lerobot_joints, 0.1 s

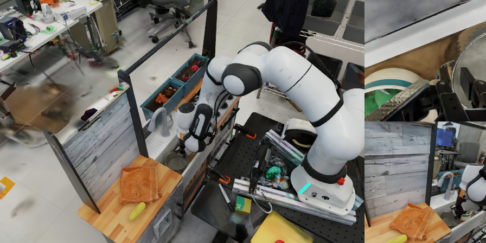R joints 1 66 0 -106 -6 172 25, 546 22 75, 0 1 -100, 32 95 1, 21. Camera 88 700 1267, 38 -54 -75, -82 -57 0
{"j1.pos": 0.5, "j2.pos": 65.9, "j3.pos": 0.4, "j4.pos": -105.7, "j5.pos": -5.8, "j6.pos": 172.4, "j7.pos": 24.5, "grip.pos": 24}

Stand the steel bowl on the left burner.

{"j1.pos": 0.5, "j2.pos": 65.5, "j3.pos": 0.5, "j4.pos": -106.0, "j5.pos": -5.7, "j6.pos": 172.2, "j7.pos": 24.5, "grip.pos": 24}
